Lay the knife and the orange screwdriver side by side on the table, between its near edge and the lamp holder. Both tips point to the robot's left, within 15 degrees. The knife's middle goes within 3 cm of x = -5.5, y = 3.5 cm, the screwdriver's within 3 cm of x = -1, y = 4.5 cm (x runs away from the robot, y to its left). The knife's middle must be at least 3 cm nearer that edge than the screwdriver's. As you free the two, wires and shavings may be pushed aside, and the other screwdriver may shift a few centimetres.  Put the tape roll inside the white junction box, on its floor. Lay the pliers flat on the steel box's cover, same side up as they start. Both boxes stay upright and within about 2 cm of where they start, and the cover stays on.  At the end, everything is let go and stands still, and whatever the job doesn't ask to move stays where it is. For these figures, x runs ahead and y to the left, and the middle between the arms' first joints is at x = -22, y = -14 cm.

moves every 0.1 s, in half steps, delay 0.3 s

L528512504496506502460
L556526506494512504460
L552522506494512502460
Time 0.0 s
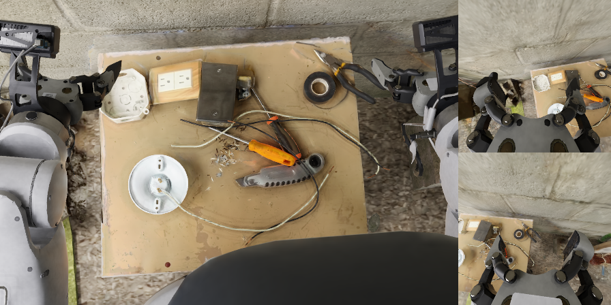C581 R566704322485556582598499519121e583700200 L444700317507557582600499492121e441696194

L552522508494512502460
L561526510494512504460
L572532509492514503467
L572530507492514501483
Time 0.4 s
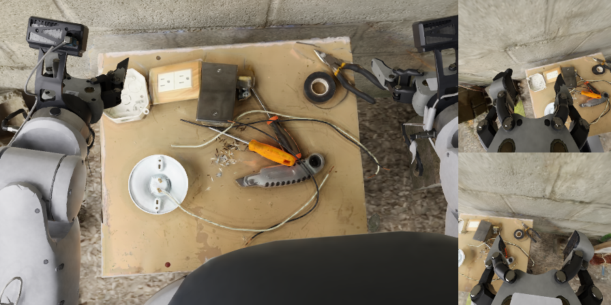C581 R566704322485556582598499519121e583700200 L453705318511561579599501485063e442696196

L570530509494514502494
L570530509492516503500
L570530509492516503500
L570528509494514504500
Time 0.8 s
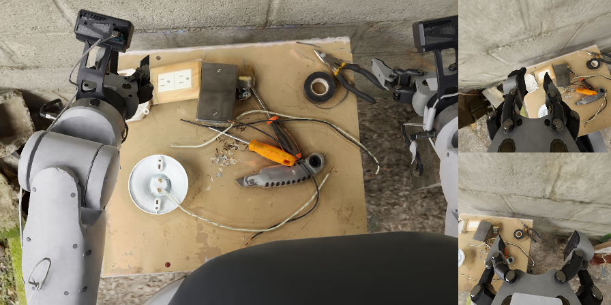C581 R566704322485556582598499519121e583700200 L467711319517565574597502476031e444697200

L570530509492514503500
L570528509492516503500
L570528509494516504500
L570530509494514504500
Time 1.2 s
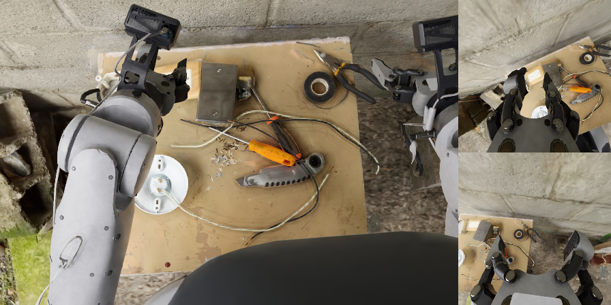C581 R566704322485556582598499519121e583700200 L480718321523570568594503465031e447697205

L570528509492514503500
L570526509492514503500
L570528509494514504500
L570530509494516504500
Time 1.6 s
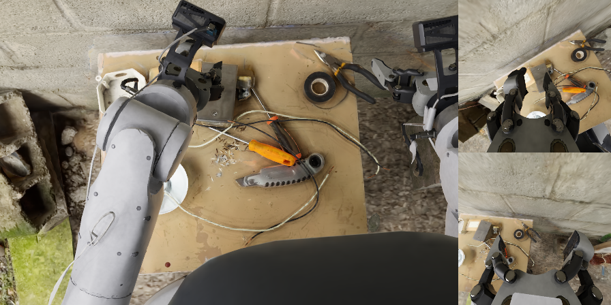C581 R566704322485556582598499519121e583700200 L493724323527574561590503456031e451696212

L568530509492516503500
L568530509492514503500
L568532509492514503500
L568534509494516504500
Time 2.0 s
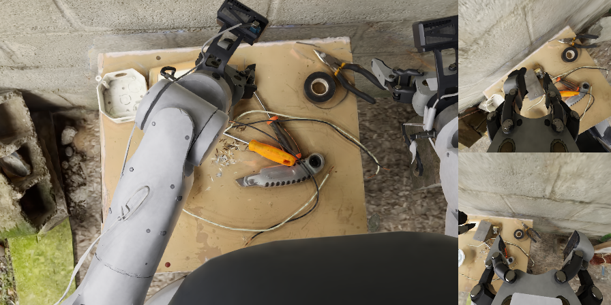C581 R566704322485556582598499519121e583700200 L507730324531578554584503447031e456694219

L566534509494516504500
L564538506492514503500e517476549
L562540508492514503500e516472553
L553538510494514506500
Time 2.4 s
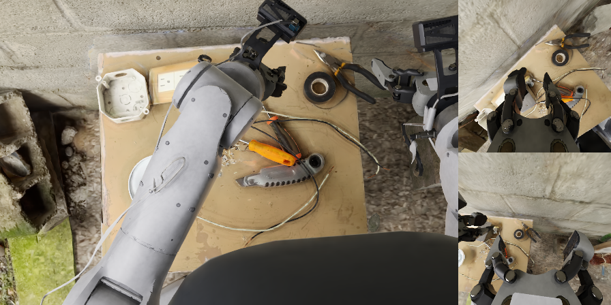C581 R566704322485556582598499519121e583700200 L520738325535582546578502438031e461690227

L536522505496510504500
L528518504498508502500
L528522504496506500500
L528522502496506502500e508478531
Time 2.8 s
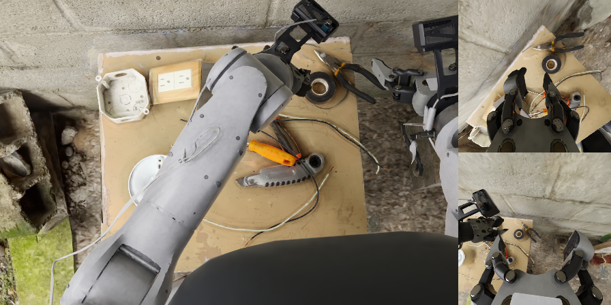C581 R566704322485556582598499519121e583700200 L530745327536585539573501431031e465685236

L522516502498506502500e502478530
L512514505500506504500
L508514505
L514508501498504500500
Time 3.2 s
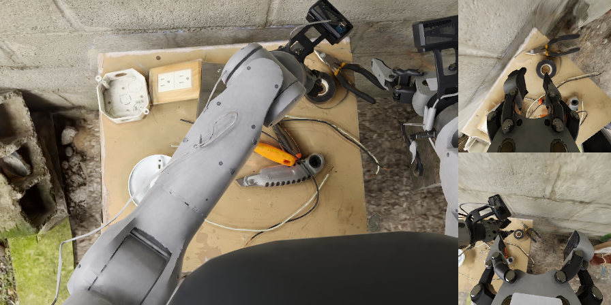C581 R566704322485556582598499519121e583700200 L535749327538585536570499428031e467682240

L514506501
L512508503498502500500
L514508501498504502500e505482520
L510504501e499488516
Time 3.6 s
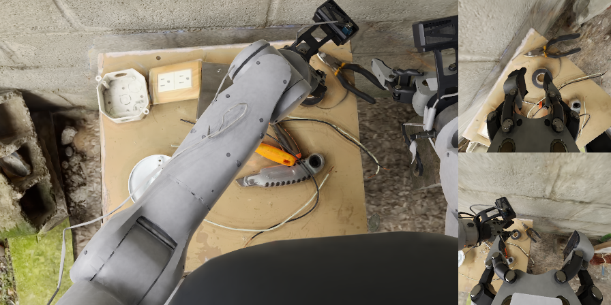C581 R566704322485556582598499519121e583700200 L536751328537586534568499427031e469679243

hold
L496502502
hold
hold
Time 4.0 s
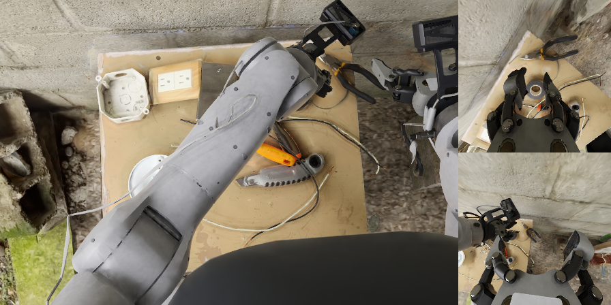C581 R566704322485556582598499519121e583700200 L539752328538587532567499425031e470677246

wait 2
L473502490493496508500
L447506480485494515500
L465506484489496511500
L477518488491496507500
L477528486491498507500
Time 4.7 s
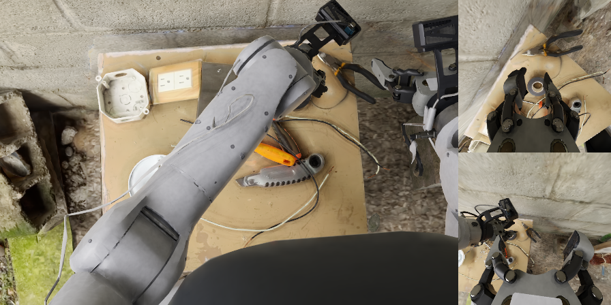C581 R566704322485556582598499519121e583700200 L533753326532590529568499427031e469677246

L475528486491498507500
L485518491494498506500
L494518496e497490512
L502516498e499490512
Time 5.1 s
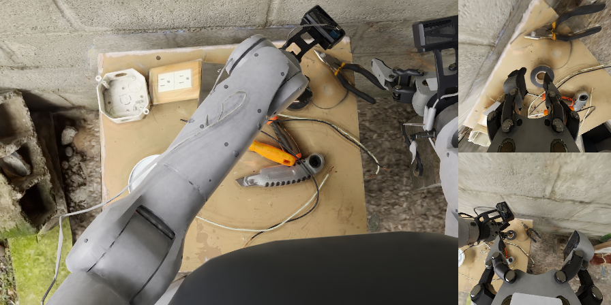C581 R566704322485556582598499519121e583700200 L528757324526593524570499429031e468677246

L496516502
L496516500
L504514498
L506514498
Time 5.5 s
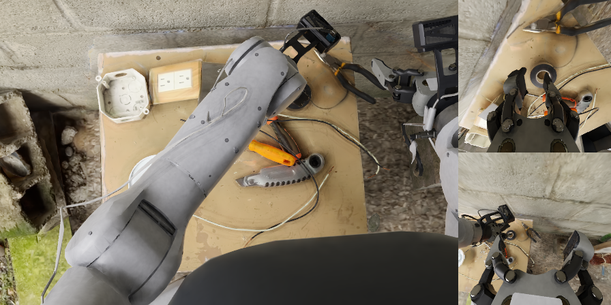C581 R566704322485556582598499519121e583700200 L526761323525594523571499429031e468675248

L504514498
L502508498
L504500498
L506498500
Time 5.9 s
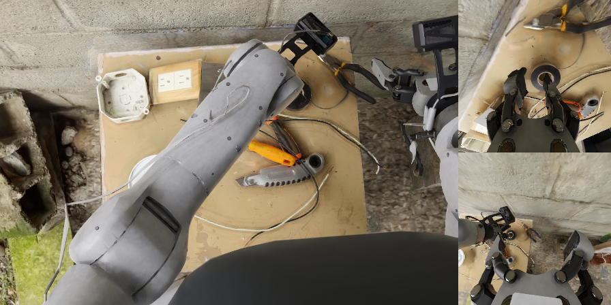C581 R566704322485556582598499519121e583700200 L526764323525594523571499429031e469674249

L506498498
L504498498
L504498498
L500502496
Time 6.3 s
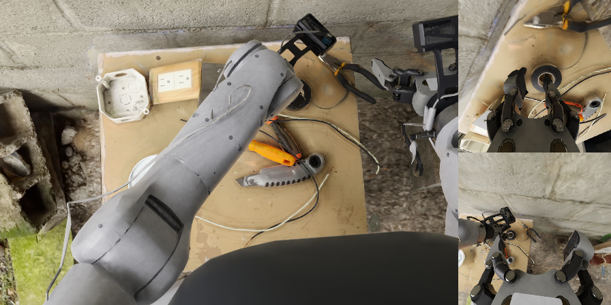C581 R566704322485556582598499519121e583700200 L526764323525594523571499429031e470674249

L500502496
hold
hold
hold
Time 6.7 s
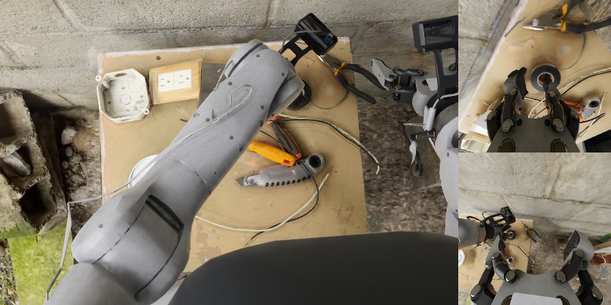C581 R566704322485556582598499519121e583700200 L527764323525594523570499429031e470674249

L500500500500500500469
L500500500500500500469
L500500500500500500481
L500500500500500500481
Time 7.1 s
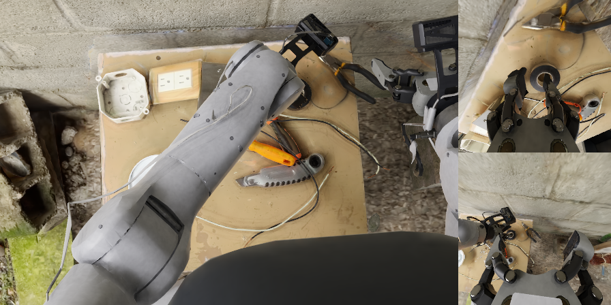C581 R566704322485556582598499519121e583700200 L527764323525594523570499429020e470674248

L500500500500500500481
L498466498
L496432498
L490404501
L480392499
L458420499502484498490
